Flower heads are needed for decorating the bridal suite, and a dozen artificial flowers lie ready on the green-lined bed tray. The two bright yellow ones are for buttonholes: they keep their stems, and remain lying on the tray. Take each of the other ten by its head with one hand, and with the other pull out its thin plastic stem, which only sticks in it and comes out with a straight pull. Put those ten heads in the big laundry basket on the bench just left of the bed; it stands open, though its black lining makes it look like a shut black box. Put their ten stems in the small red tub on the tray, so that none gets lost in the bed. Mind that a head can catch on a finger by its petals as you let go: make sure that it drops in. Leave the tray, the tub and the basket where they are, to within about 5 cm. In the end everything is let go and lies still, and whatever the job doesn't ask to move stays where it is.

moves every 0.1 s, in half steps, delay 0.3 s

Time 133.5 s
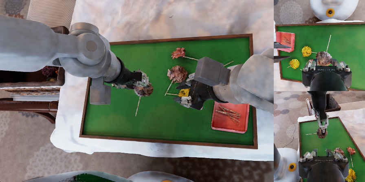C566 R477665301439576520531500595033e568554228 L451676311513599506401513506047e382533294

L503500493483394493490
L506500491481396491490
L507500493481396491490
L507500493488442494490e493508505
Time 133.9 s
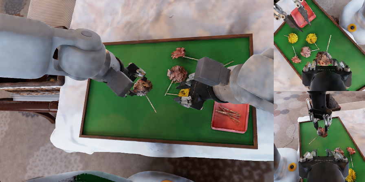C566 R477665301439576520531500595033e568554228 L451676311514599505436513424047e376539298

L504498499498484497490e503494498
hold
hold
L503500498
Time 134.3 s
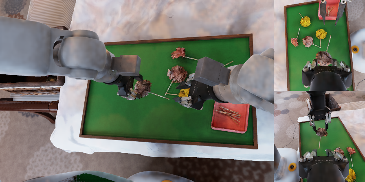C566 R477665301439576520531500595033e568554228 L452676311515599504486506401047e371544300

L503500498
hold
hold
hold
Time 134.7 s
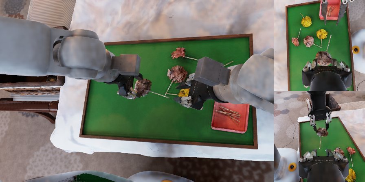C566 R477665301439576520531500595033e568554228 L452676311515599505486507401047e371543300

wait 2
R486514505500504500500
R471528508500508500500
R464536501498508501500
R466536500498508501500
R467534501498508501500
R467530501498508501500
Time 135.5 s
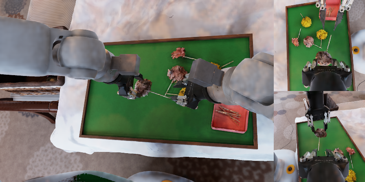C566 R474668303440576524535499594033e567555232 L452676311516599504486507401047e371544300

R471528501500504500490
R473528500500500500490
R482518498498500501471
R493508500498500501476
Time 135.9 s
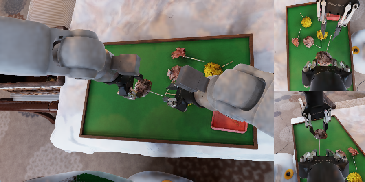C566 R468674305441576527541499591031e566558240 L452676311516599504486507401046e371544300

R498502504500500500487
R500502503
R514504495
R527506490
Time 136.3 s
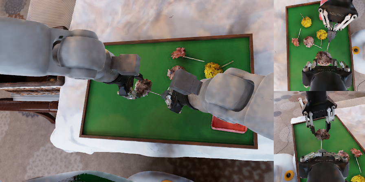C566 R465677304441576527541499591001e564559244 L452676311516599504486507401046e371544300

R532506487
R529506489
R521504492
R517502493
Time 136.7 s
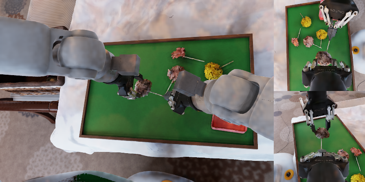C566 R467678303441576527541499591001e566559242 L452676311516599504486506401046e371544300

R515502494
R514502495
R514502495
R514500495
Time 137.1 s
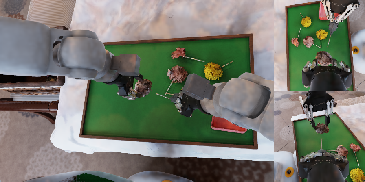C566 R472678301441576527541499591001e567560238 L452676311516599504486506401046e371544300

R508500497
hold
hold
hold
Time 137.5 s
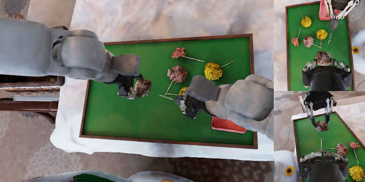C566 R474679300441576527541499591001e569560236 L452676311516599504486506401046e371544300

L495504511500498500490e500500500
L485512545503492498490e493504500
L462526595507484495490e484508502
L428540637509478496490e476512500
L386552664514476500490e471516501
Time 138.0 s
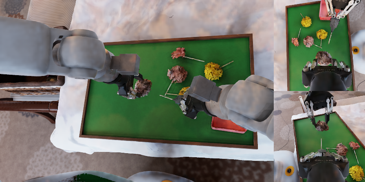C566 R474679300441576527541499591001e569560235 L452677313516599505487507401046e370544300

L341558678517474503490e466520500
L295560674516476508490e463522499
L253558660516480513490e460524499
L223554631514484517490e460524496
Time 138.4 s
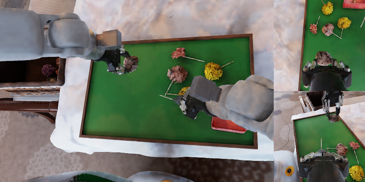C566 R474679300441576527541499591001e569560235 L440683336518597514498514401046e366545300

L207546594511486522490e463524497
L209532559507490527490e465522495
L233520524501496526490e469520495
L273510504499498523490e475516496
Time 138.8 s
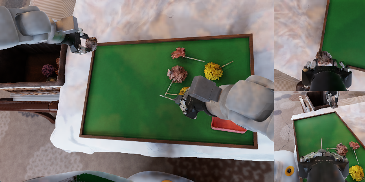C566 R474679300441576527541499591001e569560235 L388695370507596527509527404045e358550299

L323504492498498518490e480512497
L394500492498500511490e489508498
L453500496e494504499
L487500499
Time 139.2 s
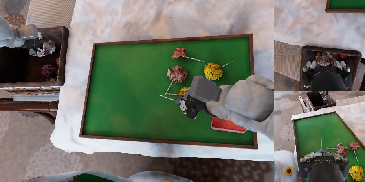C566 R474679300441576527541499591001e569560235 L339699374491595529507529405045e352554298

L496502498
L496502498
L496502498
hold
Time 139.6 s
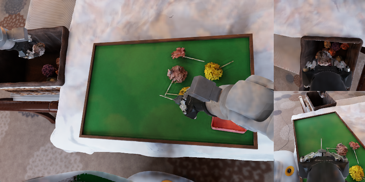C566 R474679300441576527541499591001e569560235 L330699374488595528506529404045e351555298

hold
R518508497499498498500 L496524498
R537516493 L497548500497500500490
R549518497499498496500 L499560498494500499490
R549518497498498494500 L498558504
R547516501 L498556504497498500490
R548518498499500496500 L498558501496498498490
R549520497498498494500 L500558503
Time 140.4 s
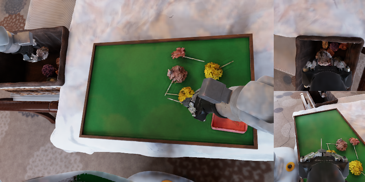C566 R481682298442578525539500592001e570561232 L329708373488596526506527404045e351562302

R548518498 L497558502496500498490
R549518500498498497500 L498558501
R549520497498498497500 L497556507497498500490
R550520499499498496500 L500558503
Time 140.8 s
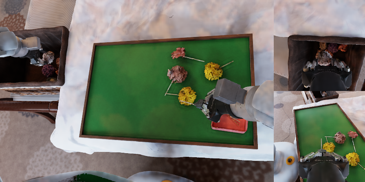C566 R490685297444580523537499593001e571561230 L328719373489597523507524403045e351572306

R549520497498498494500 L500556507497500500490
R547522497 L501556504496500498490
R545524498499498496500 L500556507
R543530494 L499558506497500500490
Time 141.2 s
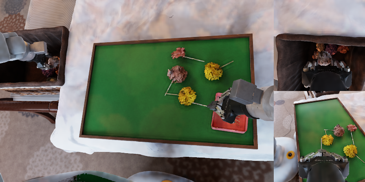C566 R498689296445581521535500594001e572562228 L327730373489597521508522403045e352581309

R539534497497498495500 L501558504
R535540495497498495500 L500552507497500500490
R532542497 L501548504
R528544495498498497500 L503526508499502498539
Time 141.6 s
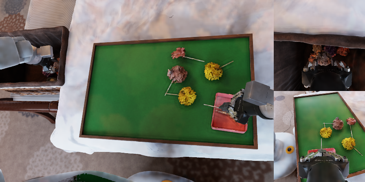C566 R506693295447583519533499594001e572563227 L326742373490598518509519402045e354593310

R525546494 L505506504499502498539
R516542498 L504496509502500499533
R512540499 L506496505502500499514
R507524500500500500520 L505496504
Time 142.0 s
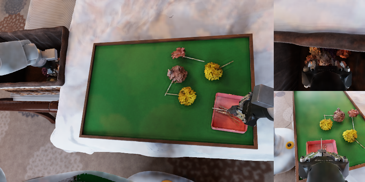C566 R513702294449584517531500595001e573566231 L326751373491598516508517402058e356604311

R503510500500500500520 L504496502
R500474503501500502515 L503470500501510502500
R500448503502500503505 L501444502500520503500
R491420519503502505514 L507416500499526506500
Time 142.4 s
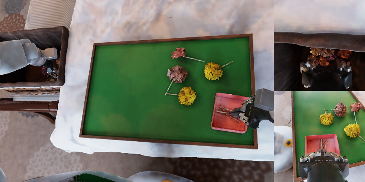C566 R515708293449585517531500595010e573569233 L326750374491598516508517402081e356602311

R479406529503502508514 L510404493499532506500
R466398549506500508510 L520398486498536504500
R458398559506500508500 L520398483499534506500
R452398561505498507500 L525398483499534506500
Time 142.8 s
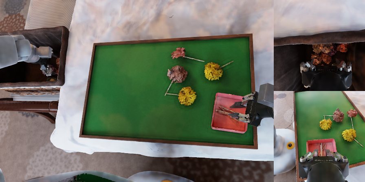C566 R515700294447583517531501595024e573566229 L326740374490598517495517402081e355593311

R452398561505498507500 L523398481499536506500
R452398561505500507500 L520396483500536507513
R455400561505500507500 L520396483499534508513
R475440537 L515438490498520504509
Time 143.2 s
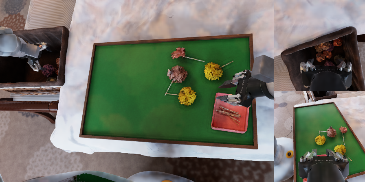C566 R506680303442579519532501595033e571559226 L329720371490598519469515406081e357571309

R494480516 L508480497
L501502494
hold
hold
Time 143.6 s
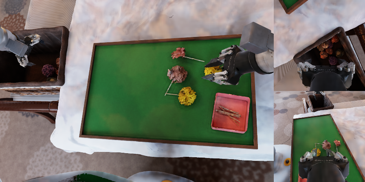C566 R498662314438576520531500595033e568553228 L332701368490597521448513415094e361555303

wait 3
L512502499e500500500
L544508496496510498500e507500503
L589516494490522497500e515500507
L632522490486534498500e524502510
L668524482485542496500e531502513
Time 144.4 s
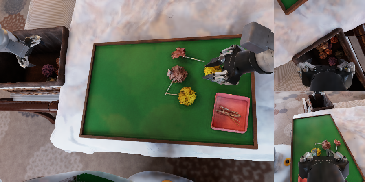C566 R498662314439576520531500595033e568553228 L334702367490598520447512416094e361555304

L695522471483550497500e538502515
L711516459484558499500e540504516
L723508453487566499500e543506516
L727500443490570500500e546508517
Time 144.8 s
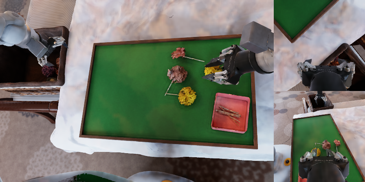C566 R498662314439576520531500595033e568553228 L355705365495599513431506428094e365555305

L726490436494572499500e549510517
L721480432499572498500e549512514
L713470431504570499500e549512514
L704462432509568496500e548514513
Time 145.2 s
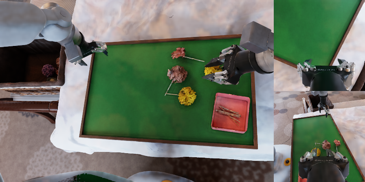C566 R498662314439576520531500595033e568553228 L397707355497600505406499466094e373556308

L690456432513562494500e543512509
L668450436514554492500e537512508
L648450440513548491500e533512506
L621454449511538492500e528510505
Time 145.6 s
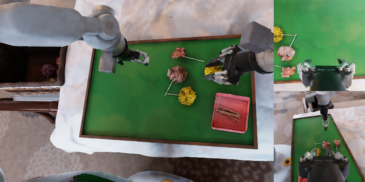C566 R498662314439576520531500595033e568553228 L438702343500600509401498517094e383558311

L587464461510526493500e522508504
L553478475507516495500e511504502
L524490488502506499500e506502501
L508498497
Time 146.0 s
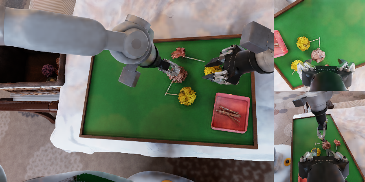C566 R498662314439576520531500595033e568553228 L469691331509598519414499550094e390560313

L503498500
hold
L504498502
L504498502
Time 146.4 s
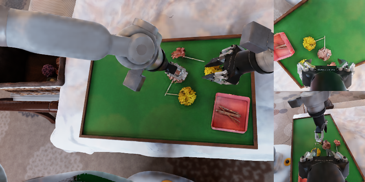C566 R498662314439576520531500595033e568553228 L473690328511597520416499555094e392561313

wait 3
L502522503
L505546507500500497500
L501560509e499558520
L500560510e497564520
L504556509
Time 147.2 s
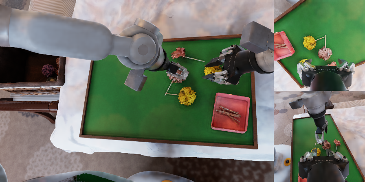C566 R498662314439576520531500595033e568553228 L474692329512597520416499555094e392563314

L505554511
L504548509
L501542509e497550510
L500522507500500500460e486544508
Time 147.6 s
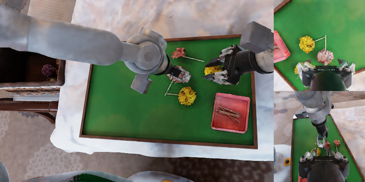C566 R498662314439576520531500595033e568553228 L475703331513597520416500555094e393574317

L498508501499498498460
L500498503500500500460
L498500501500500500460
L500500500500500500460e485520503
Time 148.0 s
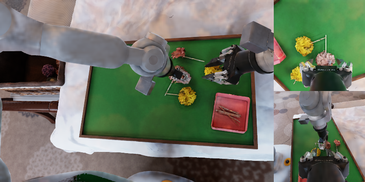C566 R498662314439576520531500595033e568553228 L475710332512597520416500555074e393582318

L500500500500500500460e482524503
L497478492500500500460
L493454493500500500460
L488424489496496498490
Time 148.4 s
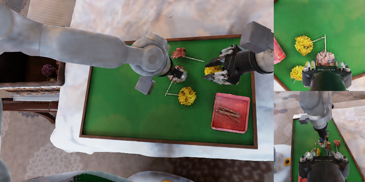C566 R498662314439576520531500595033e568553228 L475710332512597520416499555052e392583318

L478408486493492497490
L466400487489488495490e422458484
L455402488484484494490e412462479
L449406494484482494490
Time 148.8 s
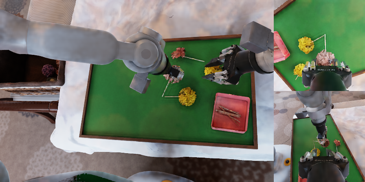C566 R498662314439576520531500595033e568553228 L473700329512598517415501552052e386578317

L450410499485484496490
L470448499485444493490
L492482506485404493490
L496500498483396497490
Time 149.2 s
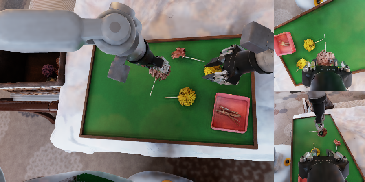C566 R498662314439576520531500595033e568553228 L464681326514599506409510541051e372570313

L497498500484396494490
L497498500484396494490
L498500497481396494490
L502500496483396493490
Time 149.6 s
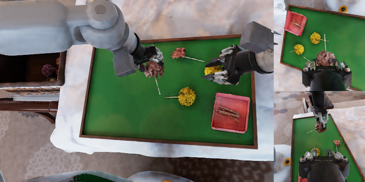C566 R498662314439576520531500595033e568553228 L462677327515599505405516473051e367568312

L500500497483394493490e572358467
L488496511493430500490e563376468
L479498515498456504490e540424477
L484498512501484504490e512470489
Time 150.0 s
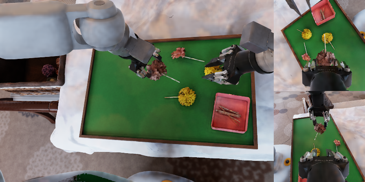C566 R498662314439576520531500595033e568553228 L464677325518598502447512416051e367568311

L499500496
L504500495
L504500495
L504500495
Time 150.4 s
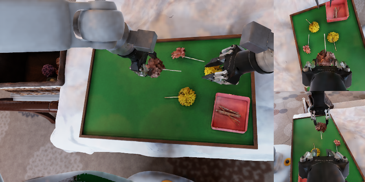C566 R498662314439576520531500595033e568553228 L462676328515599505470510405050e374554308

L505500494
L507500495
L503500498
hold
hold
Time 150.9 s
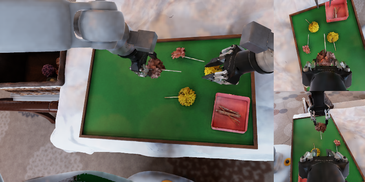C566 R498662314439576520531500595033e568553228 L462677328515599505469509405050e375554308

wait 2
R482506505
R463512514500496500500
R452516512500492500500
R454516515500494500500
R454518515500494500500
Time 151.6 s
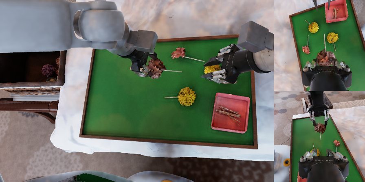C566 R496663315439576520531500595033e567553230 L462677327516599504469509405049e374555308

R454518515
R456520514500496500500
R459522512499494498500
R465526510
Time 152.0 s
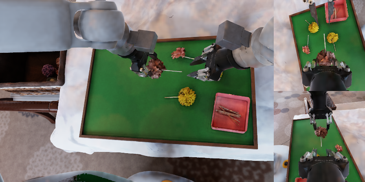C566 R488665318438576518528499596033e564553238 L462677327516599504469509405049e374555308

R468526510
R473528507500498500489
R475528506501498502489
R485518503501500502470
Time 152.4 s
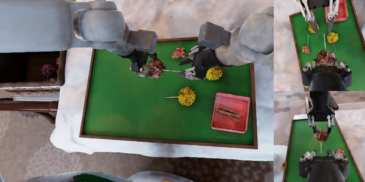C566 R479670321438577516525499597033e560555247 L462677327516599504469509405049e374555308

R493508500498500501476
R496502501500500500487
hold
R514502495
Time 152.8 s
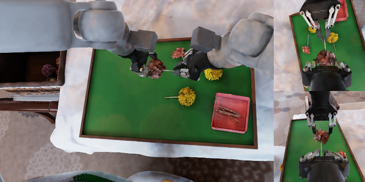C566 R475675322438576516524499597014e559557252 L462677327516599504469509405049e374555308

R529502492
R535502490
R531504493
R524502495
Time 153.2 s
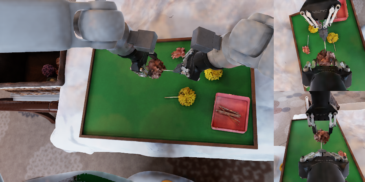C566 R476675321437576516524499597001e559557251 L463677327516599504469509405049e374555308

R519498499
R519498499
R519498499
R518500497
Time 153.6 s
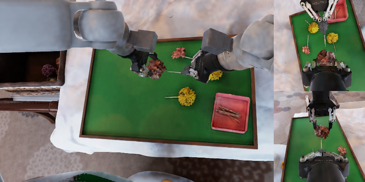C566 R481675320437576516524500597001e561558248 L463677327516599504469509405049e374555308

R513500498
R509500499
R506498501
R504498502
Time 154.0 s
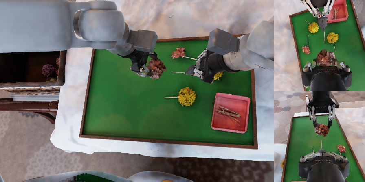C566 R484675319437576516524500597001e562558247 L463677327516599504469509405049e374555308

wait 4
L490504514500498500490e494500499
L461516552502488499490e480502497
L414534604502472499490e464506494
L358550649504458499490e450510491
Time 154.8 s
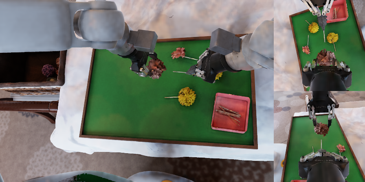C566 R485675319438576516524499597001e562558246 L463677327516599504469509405048e374555308

L302560674507450503490e439512487
L245562677509446506490e434516483
L332538606508468504490e459510487
L303534592509468506490e456510487
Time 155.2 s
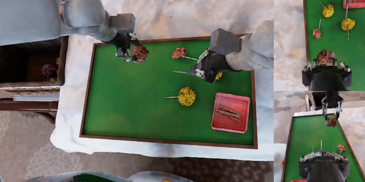C566 R485675319438576516524499597001e562558246 L447683345516598508485511402048e368556307

L238538597512462506490e446514479
L277530572509466509490e455514485
L286522543508472511490e462514485
L256514540511472512490e457514481
